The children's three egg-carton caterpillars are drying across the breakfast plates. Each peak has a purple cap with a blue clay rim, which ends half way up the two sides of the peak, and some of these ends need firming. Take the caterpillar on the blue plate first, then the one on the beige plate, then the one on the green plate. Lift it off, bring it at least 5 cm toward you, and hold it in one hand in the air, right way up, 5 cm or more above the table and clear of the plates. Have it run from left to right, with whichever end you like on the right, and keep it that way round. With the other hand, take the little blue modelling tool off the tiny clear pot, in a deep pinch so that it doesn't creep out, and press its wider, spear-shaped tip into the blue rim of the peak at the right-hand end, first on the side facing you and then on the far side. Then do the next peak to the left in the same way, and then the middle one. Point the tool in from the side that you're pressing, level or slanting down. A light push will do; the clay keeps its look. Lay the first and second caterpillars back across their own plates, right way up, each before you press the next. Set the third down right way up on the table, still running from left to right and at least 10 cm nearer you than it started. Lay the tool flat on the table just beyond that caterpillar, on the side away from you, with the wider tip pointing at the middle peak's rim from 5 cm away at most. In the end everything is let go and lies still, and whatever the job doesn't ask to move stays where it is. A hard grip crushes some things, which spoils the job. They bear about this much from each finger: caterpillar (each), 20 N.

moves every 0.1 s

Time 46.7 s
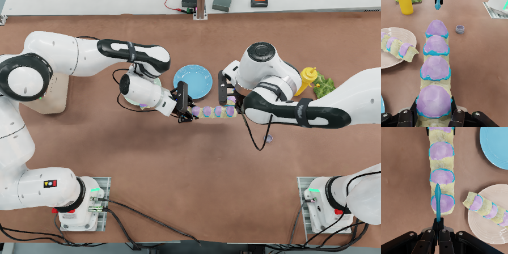C571 R541712347499600502498498600004e623590277 L501732347571570499499500400046e382624329

R496510536506471496496
R494512536506471497496
R493516536506472497496
R492518535507472497496
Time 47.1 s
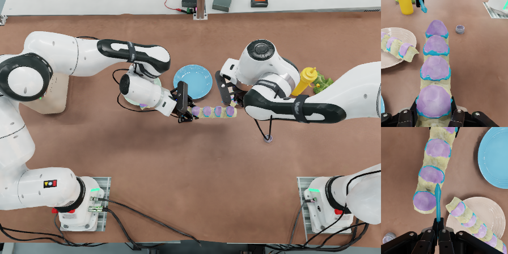C571 R540713356498600509470491595004e621591280 L501732347571570499499500400046e382624329

R491521532507472496496
R490522529507472496496
R488522526506471496496
R487522523506471497496
